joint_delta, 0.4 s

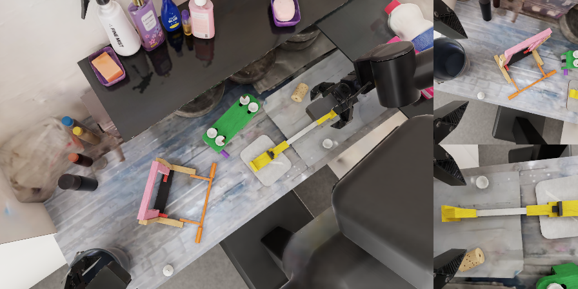R joints -87 -80 124 -145 -14 64 36, 227 -313 133, 0 -4 -100, 100 -4 0, 103. L joints 75 40 80 -148 3 24 -84, 181 430 336, 15 -14 -98, -96 -26 -11, 103. Camera 188 155 950, 18 -12 -98, -56 -83 0

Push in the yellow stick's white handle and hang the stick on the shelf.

R422501613506535496500500
